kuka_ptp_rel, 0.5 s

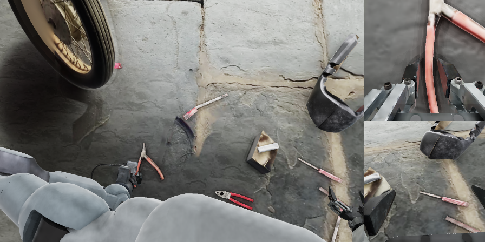R joints -118 55 62 106 37 -9 -24, 313 -464 274, 81 13 -58, 15 -99 -2, 101. L joints 56 -33 61 -98 -83 -20 -44, 163 286 14, 42 6 -91, 14 -99 0, 24. Camera 102 53 1207, 28 9 -96, 31 -95 0

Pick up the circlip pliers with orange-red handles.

L: PTP_REL {A1 -0.13, A2 2.68, A3 -0.18, A4 -4.34, A5 0.22, A6 0.15, A7 -1.52}
L: GRIP(0.0)
